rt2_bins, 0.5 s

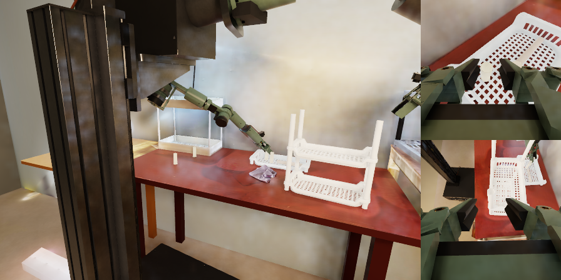R 342 -587 335, -5 60 -80, 100 7 -1, 46. L 653 -95 56, 55 -47 -69, -64 -77 1, 32. Camera -568 -495 429, 82 51 -24, 53 -85 1

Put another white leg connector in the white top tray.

0 128 128 128 128 128 128 99 86 174 175 128 126 126 99
